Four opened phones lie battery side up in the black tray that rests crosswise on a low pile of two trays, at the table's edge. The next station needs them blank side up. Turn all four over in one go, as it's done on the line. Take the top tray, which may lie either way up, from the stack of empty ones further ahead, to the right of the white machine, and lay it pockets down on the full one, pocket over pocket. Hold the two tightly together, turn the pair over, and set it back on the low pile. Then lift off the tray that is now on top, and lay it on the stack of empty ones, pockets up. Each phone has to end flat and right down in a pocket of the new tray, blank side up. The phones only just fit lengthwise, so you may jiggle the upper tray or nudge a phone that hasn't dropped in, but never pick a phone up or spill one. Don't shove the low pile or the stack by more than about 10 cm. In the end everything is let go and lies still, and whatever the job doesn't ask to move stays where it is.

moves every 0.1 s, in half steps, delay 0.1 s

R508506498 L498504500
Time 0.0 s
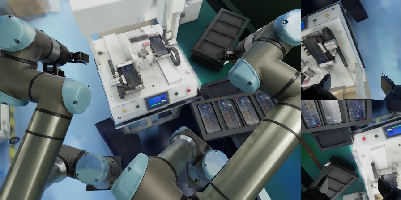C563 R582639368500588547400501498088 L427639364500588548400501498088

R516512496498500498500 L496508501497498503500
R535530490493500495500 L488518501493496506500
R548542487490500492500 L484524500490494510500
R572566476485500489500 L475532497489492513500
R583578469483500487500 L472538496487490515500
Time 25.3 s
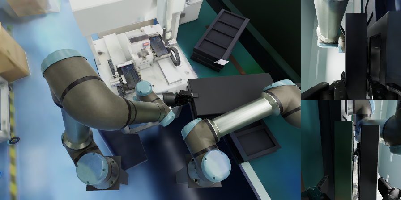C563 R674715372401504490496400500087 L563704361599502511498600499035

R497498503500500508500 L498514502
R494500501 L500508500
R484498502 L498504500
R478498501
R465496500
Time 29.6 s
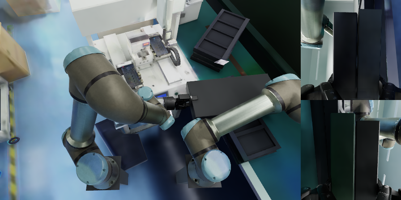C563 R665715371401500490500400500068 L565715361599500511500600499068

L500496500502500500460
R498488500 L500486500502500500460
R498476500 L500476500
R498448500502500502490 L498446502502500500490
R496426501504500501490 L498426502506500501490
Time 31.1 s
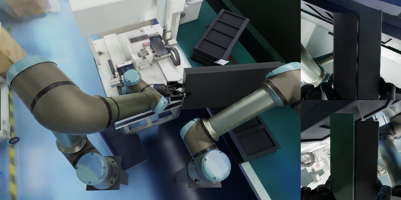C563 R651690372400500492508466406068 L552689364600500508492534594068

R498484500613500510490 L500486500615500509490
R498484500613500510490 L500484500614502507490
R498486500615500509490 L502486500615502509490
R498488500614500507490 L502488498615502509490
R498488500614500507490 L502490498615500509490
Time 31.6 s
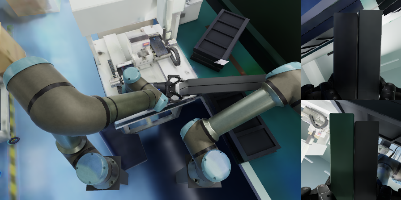C563 R651688372400500492506552415068 L551687365600500508493448585068

R498490500613500510490 L502492498612500508490
R498492500613500510490 L502494498612500508490
R498494500613500510490 L500496498613502510490
R497496503615500509490 L500498500615500509490
R496496501613500510490 L500498498615500509490
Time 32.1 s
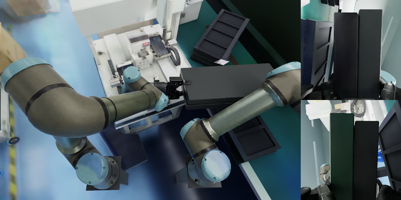C563 R651687372400500492501599488068 L552686364600500507499401513068

R498496500613500510490 L500498500614500507490
R498496500613500510490 L502496500615500509490
R500500500602498508490 L502500500602500508490
R502504500590498507490 L504502499590500507490
R508514498552498505490 L511514495552500503490
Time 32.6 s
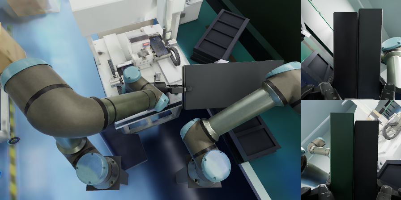C563 R651687372400500492495574567068 L552687364600501508506426434068

R514524497521498501490 L517524492523500501490
R521536495471498498490 L526538488473500498490
R526544496443498494490 L528544488444500496490
R530552495417498494490 L534550486416498492490
R532554495410498492490 L534554486410498492490
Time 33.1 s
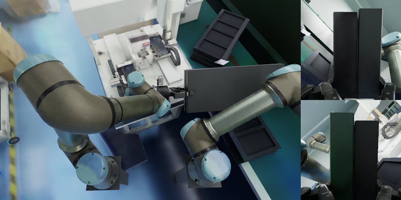C563 R656694371400500491495578563068 L556694363600501508506422438068

R531556493408498492490 L534556486408498492490
R529554493412498491490 L532556487412498491490
R521556495437498494490 L523556491437498494490
R514558497458500497490 L515558495458498495490
R506556499484500500490 L506554499483500498490
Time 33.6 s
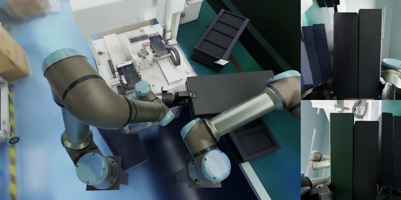C563 R662706370401500490500600505068 L562706360600500510501400495068

R502550500492500500490 L504550499492500500490
R500534500 L500534500
R498522500 L500522498
R498508500500500500519 L500510498500500500519
R498504500500500500519 L500504498500500500519
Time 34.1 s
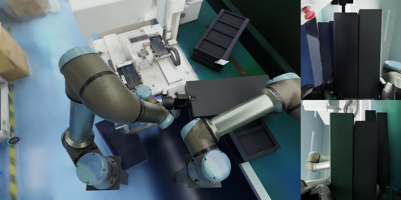C563 R662715370401500490500600500068 L563715360599501510500400501068

R515500503501500496520 L477500499500500500520
R530500508502500491515 L454498498500500500516
R537490508501498487500 L444496498
R532480507501498485500 L452496498
R517454502501500485500 L473496500
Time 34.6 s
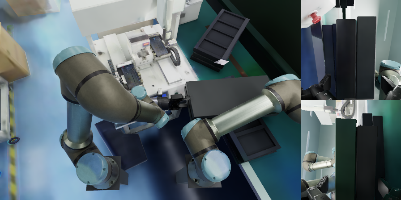C563 R667715371401506489506600500088 L556715360599501510501400501087

R507434503503500485500 L485498499
R494422499503500485500
R490430500501500487500
R471454498500500492500
R458476497
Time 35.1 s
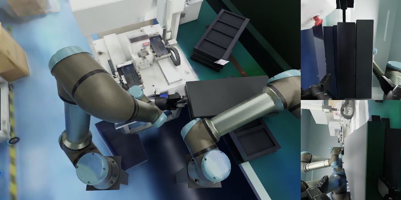C563 R668702371402516490516599502088 L553715360599501510500400501087

R446494496
R446496496 L502500500
R460496497 L500492500500500500481
R477496499 L500484500500500500481
R498498500 L500476500500500500463
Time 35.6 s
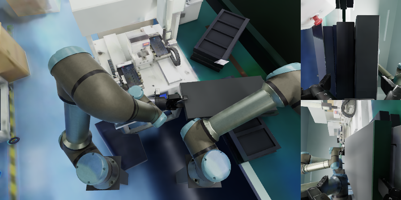C563 R658700370402517490517599502088 L553714359599501510500400501080

R504498501 L502476502502500500477
R507498503 L500484502502500500460
L500492502500500500460
L500500500500500500460
L502500500500500500464
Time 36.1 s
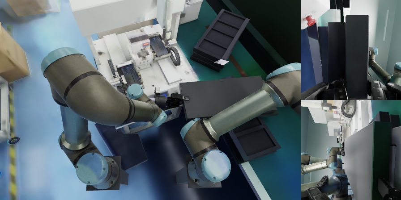C563 R658700370402517490517599502088 L553711360599500510500400500035

L502500500500500500466
L502502500500500500466
L500500500500500500466
hold
hold
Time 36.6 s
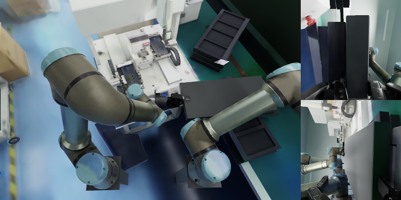C563 R658700370402517490517599502088 L553711359599500510500400500035

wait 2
R502494500 L500492502
R504486499 L500484502
R510470500 L500464502
R515458501 L500448500
R513452505501500504500 L497432505
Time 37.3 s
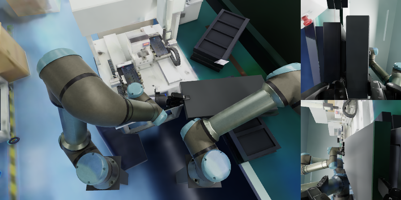C563 R659696370402517489517599502088 L553707360599501510501400500035

R508452506500502508500 L492426510
R500456508499502515489 L486420518500502498490
R492460512498504519489 L480418521
R492468512499504521484 L480426521500504500490
R490472512498504519494 L482436518
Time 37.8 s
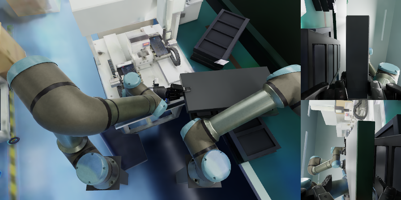C563 R660686372401508491508600501077 L551690363600500509500400501035

R495482507499502513494 L489456513
R495488505499500506500 L492470510
R498496502 L497488505
R498498502 L498494502
hold
